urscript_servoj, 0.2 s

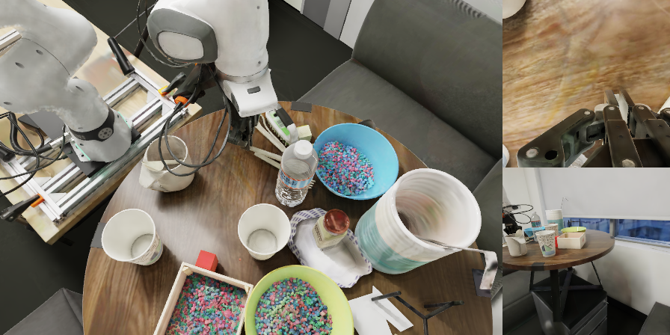R joints 16 -18 11 -144 -6 130 13, 408 177 37, 11 -8 -99, -30 95 -11, 9. Camera 660 -93 651, -30 34 -89, 74 67 1
servoj([0.2733, -0.3176, 0.1896, -2.5174, -0.1041, 2.2687, 0.2283])
rq_move(228)

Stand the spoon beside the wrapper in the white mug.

servoj([0.2816, -0.3201, 0.1877, -2.4991, -0.0867, 2.2448, 0.2167])
rq_move(254)
